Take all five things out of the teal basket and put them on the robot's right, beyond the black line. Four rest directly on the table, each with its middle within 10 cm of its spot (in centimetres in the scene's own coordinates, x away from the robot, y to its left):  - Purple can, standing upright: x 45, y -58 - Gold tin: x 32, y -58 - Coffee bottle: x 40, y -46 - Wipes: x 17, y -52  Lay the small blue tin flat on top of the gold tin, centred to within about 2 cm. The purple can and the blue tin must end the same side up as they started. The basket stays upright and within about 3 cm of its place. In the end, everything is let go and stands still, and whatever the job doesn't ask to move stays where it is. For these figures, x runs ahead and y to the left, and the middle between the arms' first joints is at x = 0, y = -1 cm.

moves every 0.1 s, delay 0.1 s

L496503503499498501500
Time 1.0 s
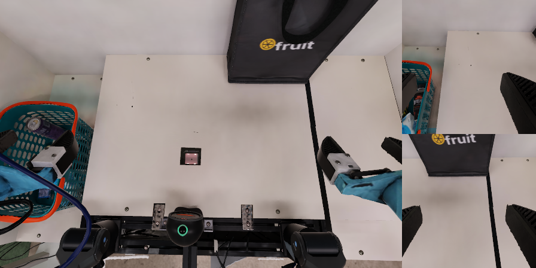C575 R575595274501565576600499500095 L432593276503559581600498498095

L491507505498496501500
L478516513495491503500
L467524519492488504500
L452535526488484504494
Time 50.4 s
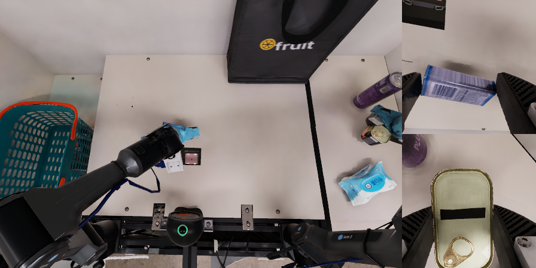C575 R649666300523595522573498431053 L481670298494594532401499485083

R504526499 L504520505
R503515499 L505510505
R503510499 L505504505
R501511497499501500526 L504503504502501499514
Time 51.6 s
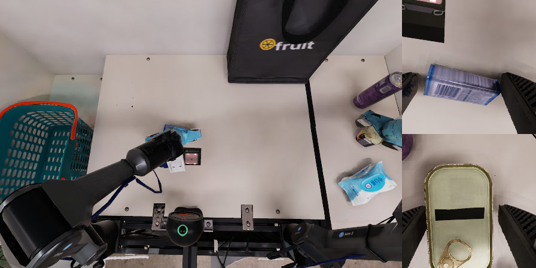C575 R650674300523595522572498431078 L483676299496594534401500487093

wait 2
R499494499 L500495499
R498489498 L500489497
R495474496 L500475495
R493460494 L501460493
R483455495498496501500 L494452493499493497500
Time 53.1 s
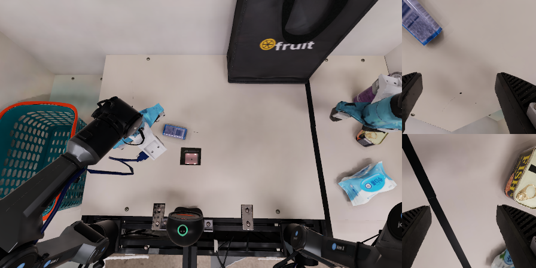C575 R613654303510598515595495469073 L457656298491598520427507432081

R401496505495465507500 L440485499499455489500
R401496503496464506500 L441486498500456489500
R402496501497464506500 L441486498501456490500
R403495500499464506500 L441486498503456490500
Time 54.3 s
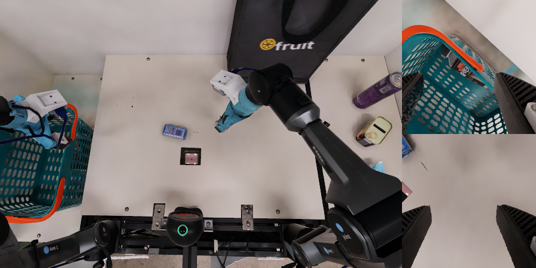C575 R524651307483598511568504573073 L397653297499599515562512422079

R412503482505468503500 L453515492503458484500
R424510484504473503500 L459524492502459481500
R435516486504478502500 L463530492501460480500
R452522492503486502500 L469537492501461478500
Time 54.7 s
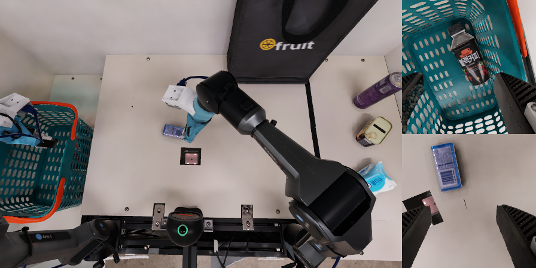C575 R493654302477597508535500594073 L378662293509598517594497466079

R466525496502491502500 L472541493501463477500
R479520499501496502500 L481543495501469477500
R487514500500498502500 L487543497500475477500
R491506498 L498536501501485482500
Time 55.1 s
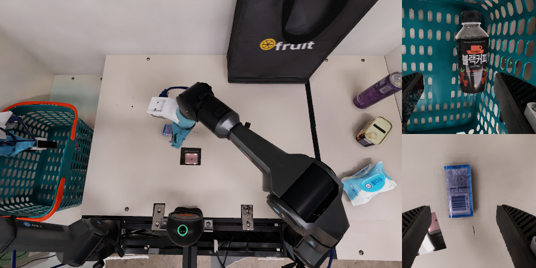C575 R484663301476597508527499596073 L370679288527594521596471506079

R494502497 L507529505501492486500
R495499495 L511516507502497492500
R495499495 L509507509503500497500
R495499495 L504499508503500500500
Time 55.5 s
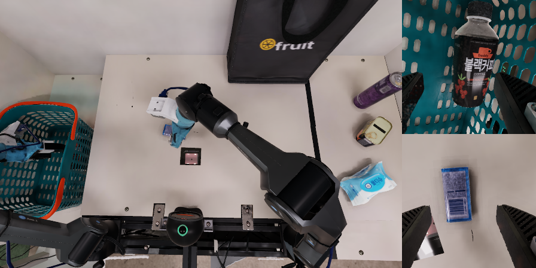C575 R483664302476597509527498596073 L371691287539589522589457517079

R495499495 L503496507503501501500
R496499496 L502494505
R497499497 L502494505
R498499498 L502494505
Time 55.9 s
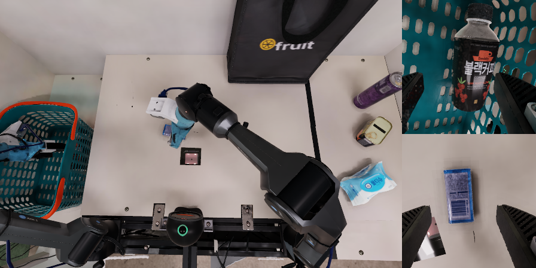C575 R483664301475596508527499596073 L371692288538589523589458517079

L502494505
L502494504
L501495503
L500496501
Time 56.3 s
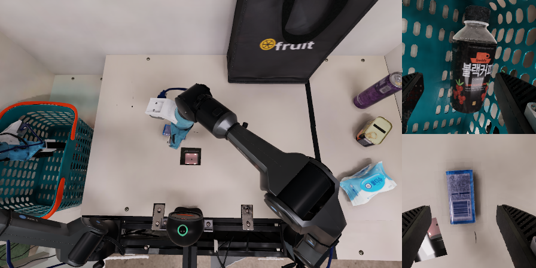C575 R482664301474596507526499597073 L372691289539589524589457516079

L500497500
hold
hold
hold
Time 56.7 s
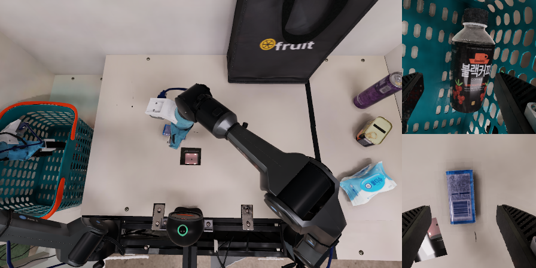C575 R482664301474596507526499597073 L372690289538589524589458515079

hold
L502501505502499499492
L503503510504499499492
L506508523509498499479
L508513535514497500483
L510519542516495500491
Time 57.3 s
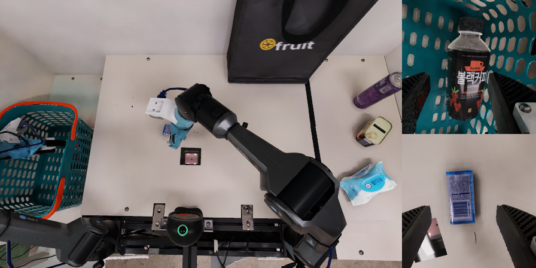C575 R482664301474596508526499597073 L373691293539587531589456514060

L512523544515494500500
L511524535511495500500
L510524526508496500500
L511527515504497500500
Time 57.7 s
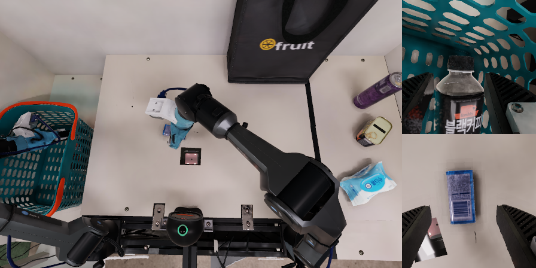C575 R482664301474596507526499597073 L378697306537581546588453511055

L512530507
L510526503
L507520501
L500513500499498502500
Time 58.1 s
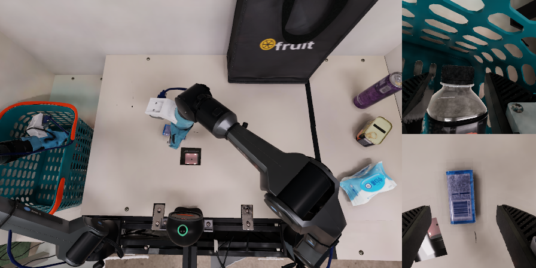C575 R482664301474596507526500597073 L381703309537579548587453511055

L493510499499496504500
L486508497497492509500
L481506496496488513500
L477503495494485516500
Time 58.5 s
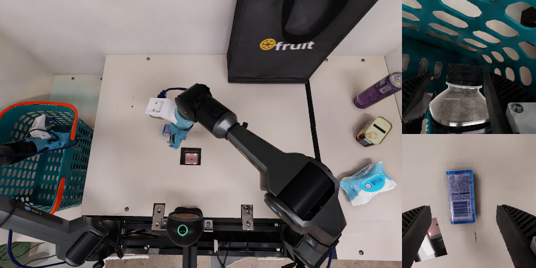C575 R482664301474596507526500597073 L380707308530582549589458517055

L473503494493483518500
L475503494493484516500
L478503493493485514500
L483503494495489510500
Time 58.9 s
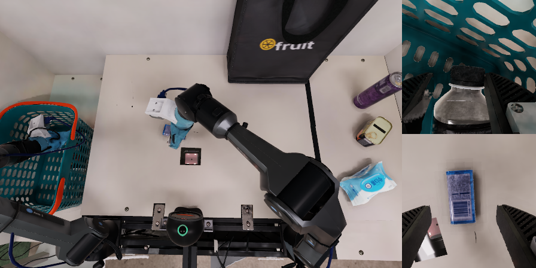C575 R482664301474596507526500597073 L374706307508588547591475532055

L488503495496492507500
L492498497498495503518
L496492500500498501518
L499479500500501498517
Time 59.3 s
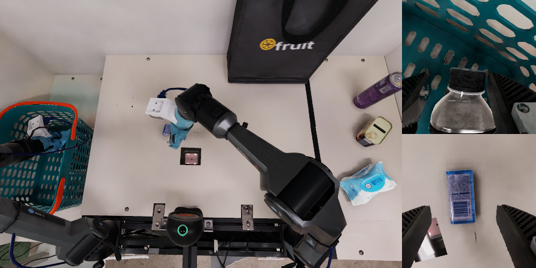C575 R482664301474596507526500597073 L371707306498590543590482540062

L503470500500504496508
L506465493495507491508
L506464487490509487500
L502473477483509486500
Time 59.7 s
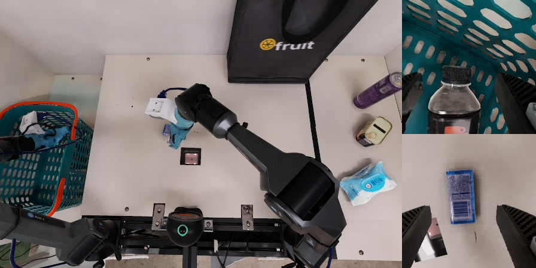C575 R482664301474596507526500597073 L373699306504590543590478537081

L500482468478508486500
L497489466477506489500
L495495466478503491500
L495499472483501494500
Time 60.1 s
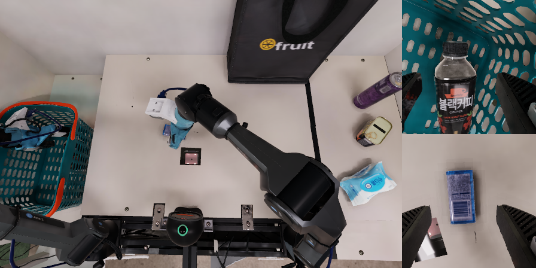C575 R482664301474596507526500597073 L374690299523595522590471532083

L494500479487500496500
L495501488493500498500
L495502493496499499500
L495502496
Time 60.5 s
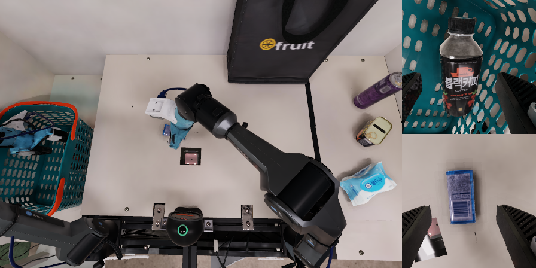C575 R482664301474596507526500597073 L373689293528596510589471534083

L495502497
L495502498
L495503498
L496502498
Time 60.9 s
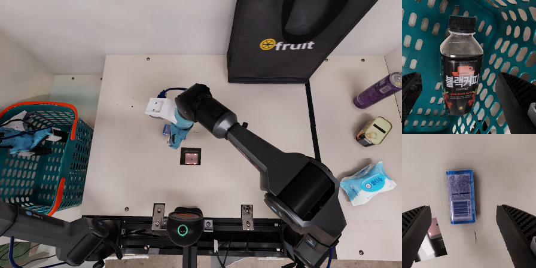C575 R482664301474596507526500597073 L373690293528596510589471535083

L498501499
hold
hold
hold
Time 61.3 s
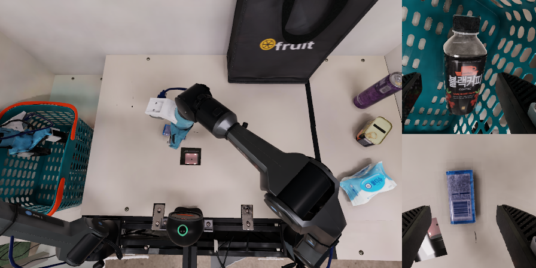C575 R482664301474596507526500597073 L372690292527596509589471536083

hold
R499504500 L502506499501501499500
R497508500 L504511498502502498500
R494517500 L509525498503503497500
R491525500 L514538499505504496500
R490528501 L516543502504503497500
R492529501 L515541504503501499500
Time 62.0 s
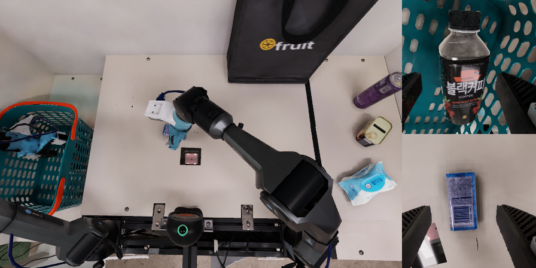C575 R481667301475597507526500597073 L374696291530595510589468533083

R494522501 L510529505
R496516502 L507520505
R497508502 L506511504
R498504501 L504505503
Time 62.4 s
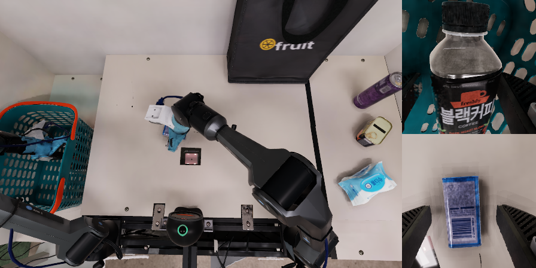C575 R479675301475597507526500597073 L377707291532594511589467532083

R499503500501500501460 L504503502501501500460
R499502500501500501460 L503502502501501500460
R499502500501500501460 L503502502501501500460
R499501500501500501460 L503502502501500500460
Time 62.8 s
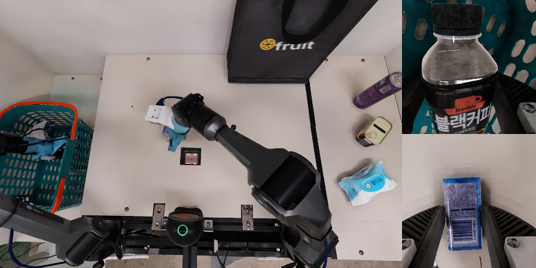C575 R479676301475597507526500597040 L377707291531594512589467532069

R499501500501500501462 L503502502501500500460
R499501500500500501462 L503502501500500500460
R499501500500500500462 L502502501
R499495500 L501496501
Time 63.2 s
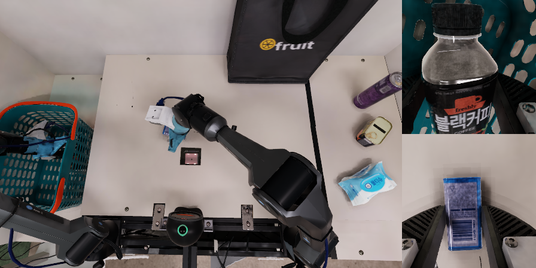C575 R479676301474596508526499597039 L378707292532594512589466531069

R501490500 L499490500
R501480500 L496480499
R502469499 L494470498
R502468500 L493469497
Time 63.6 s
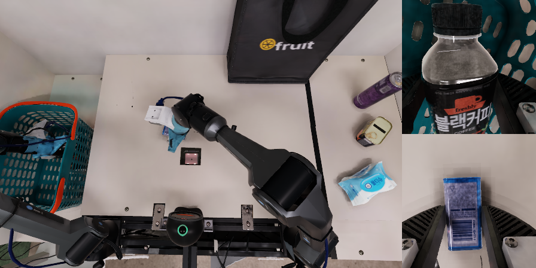C575 R479675300475596507525500597039 L378706292532594512589466531069

R503471501 L492473498
R503480502 L493482498
R503488501 L494488497
R503491502 L494491497
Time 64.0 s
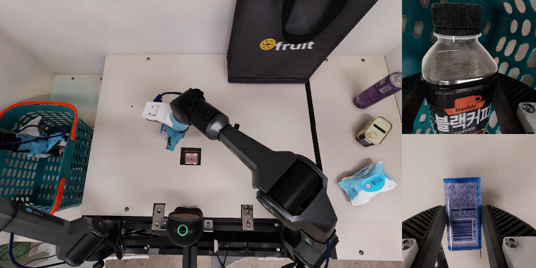C575 R479669300474596507525500597039 L378700292532594512589466530069

R503491502 L493492498
R503491502 L494492498
R503491502 L494492498
R502492502 L495493498
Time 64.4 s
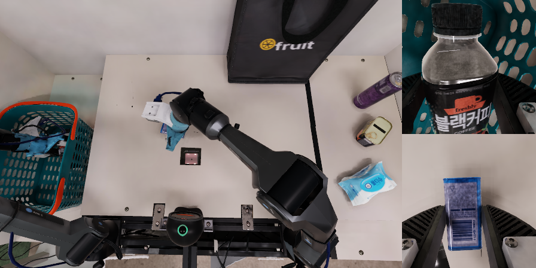C575 R479668300474596506525500597039 L378699292532594512589466531069

R501494502 L496495499
R501497502 L498498500
hold
hold
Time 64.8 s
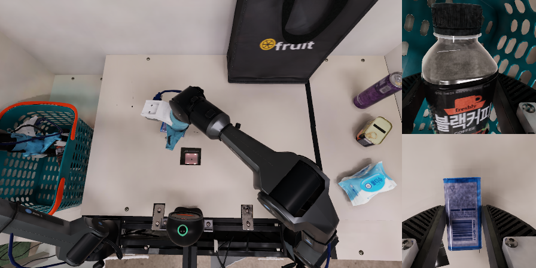C575 R479666300474596507526500597039 L376698292532594512589466531069

hold
R506500501499502500490 L501495501501502502490
R512500502498503499490 L501490502501503503490
R529500504495508498490 L501476504501507507490
R545501506493513496490 L503465505500511510490
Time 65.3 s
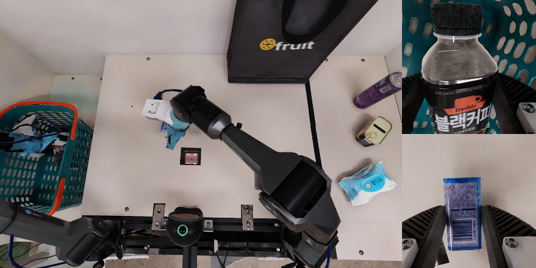C575 R480665301474596507527500596039 L375695292529595512590468530069

R566501508490521495490 L507447508500515515490
R579500509489526494490 L510435509500518519490
R588499510489529494490 L515427511501518522490
R592498509489531494490 L520425512502518523490
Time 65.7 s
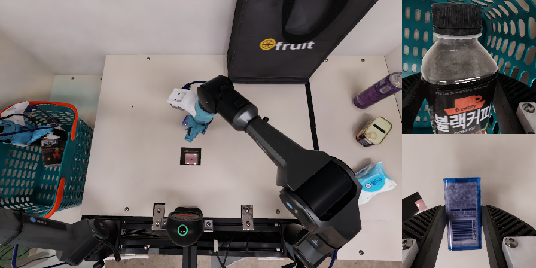C575 R501664304480598504548506588039 L376677296513599511598485513069

R593498508491532495490 L530433512503516520490
R593498506492532495490 L537441513504515517490
R593497505495533495490 L547454515505511512490
R592496503496533496490 L555463516506509508490
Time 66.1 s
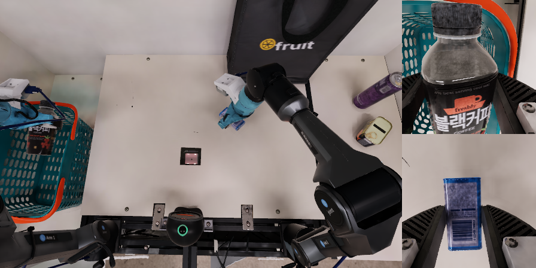C575 R531661308486599502576509564039 L385653301493599515600508494069

R592495501498534496490 L566477517506503501490
R592495500499534496490 L573487518507498496490
R592494497500534496490 L579498516504492490490
R592494495500534496490 L583505515502489486490
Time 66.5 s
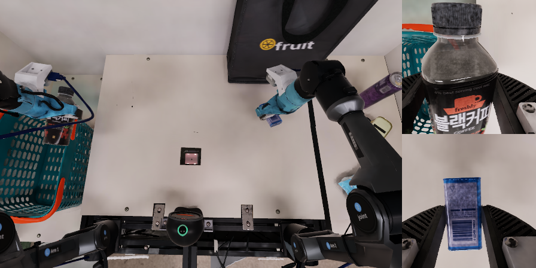C575 R561658311492599507595506531039 L407644307491597522599511491069

R592493492501534496490 L586510514500486483490
R591492490501534496490 L588514512497484481490
R590491488502534496490 L588519510494482481490
R590489487503534496490 L588520509492481481490
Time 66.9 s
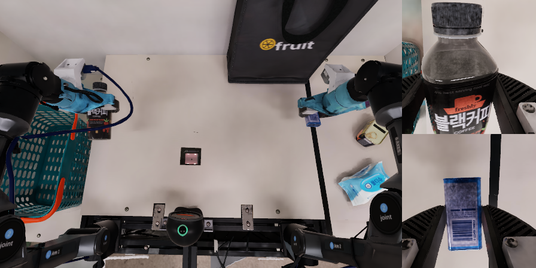C575 R588655310499599510600502497039 L430645310502598522600497503069

R590487487505534496490 L583520509492482483490
R590487486506533496490 L578521509492482485490
R584492485507531496490 L566524509493485488490
R579497486507528497490 L556526508495486490490
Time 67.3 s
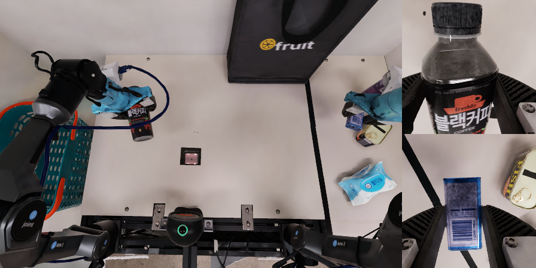C575 R622649305509598515589498455039 L459653311516598512595481526069

R567505489506523497490 L538531507497491493490
R559510492506519497490 L524534507499494495490
R541519496505513497490 L513537505500497497490
R529525498504509498490 L507539504
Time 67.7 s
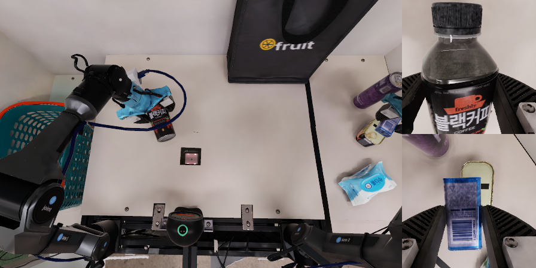C575 R643649300517597518575499434039 L470662312522597510590476537069

R516525500502505499490 L505531503
R508524500 L505523503
R503518500 L504514502
R502512500 L504508502
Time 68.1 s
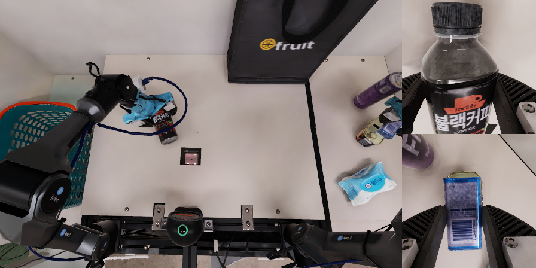C575 R648654300519596519571500429039 L471670312522597510589476538069

R502509500 L504506501501500500521
R502508500 L504505501500500500521
R502508500 L504506501500500500518
R502508500 L503505501
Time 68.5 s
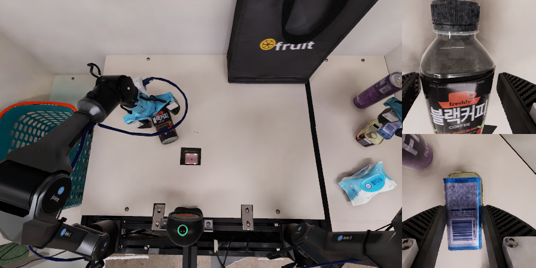C575 R648655300520596519571500429039 L471671312522597510589476538087

R502507499 L502504501
R501504499 L501503501
R501502499 L501502500
hold
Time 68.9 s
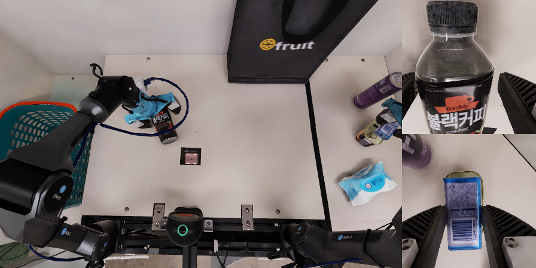C575 R648657300519596519571500429039 L472671313522597511589476537088

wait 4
R500504500
R500507500
R500514500
R500519501
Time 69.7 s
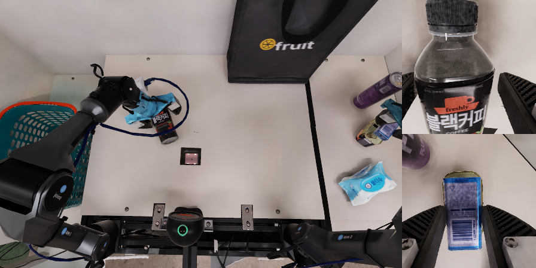C575 R649658300519596519570500429039 L472672312522597510590476537088

R501517501
R501513501
R501506501
R500502501
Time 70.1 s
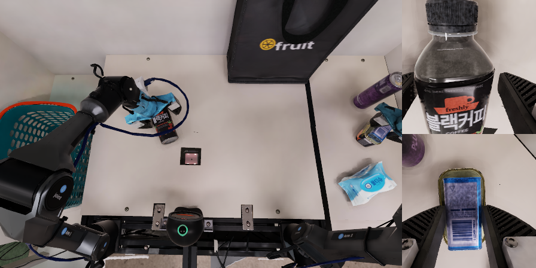C575 R649663300519596518570500429039 L472672312522597510589476537088

R500502500500500500523
R500502500500500500523
R499502500500500500521
R499502500500500500505
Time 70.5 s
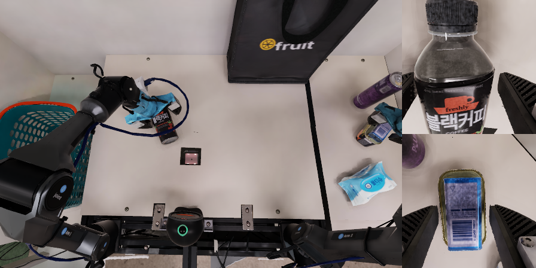C575 R649663300520596519570500429059 L472672312522597510589476537088

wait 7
R499494499 L498495499
R498489499 L496490498
R496474497 L492474496
R495460495 L488459494
